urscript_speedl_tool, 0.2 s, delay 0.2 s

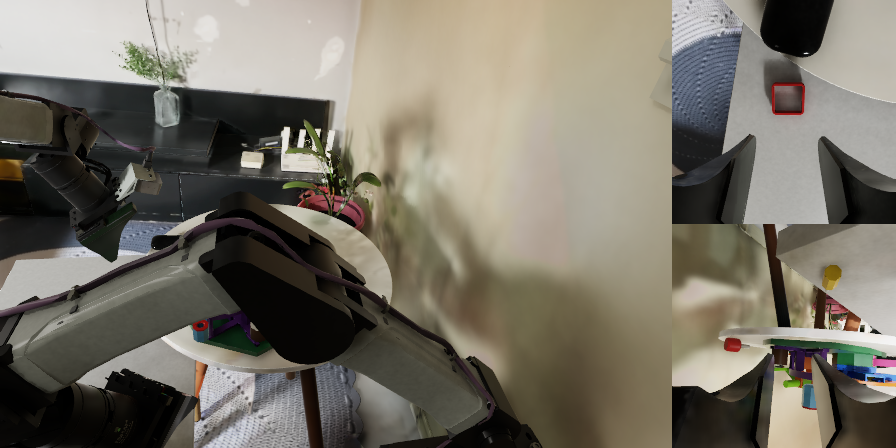R -142 526 368, 30 83 46, -90 9 42, 30. L -345 535 683, 44 87 23, 44 1 -90, 51. Camera 560, 6 55 83, 99 -11 0

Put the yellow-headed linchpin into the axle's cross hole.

speedl(in_tool([0.022, 0.003, 0.021, -0.03, -0.01, -0.07]), a=5) # right
rq_move(164) # right
speedl(in_tool([0.000, 0.000, 0.000, 0.00, 0.00, 0.00]), a=5) # left
rq_move(103) # left
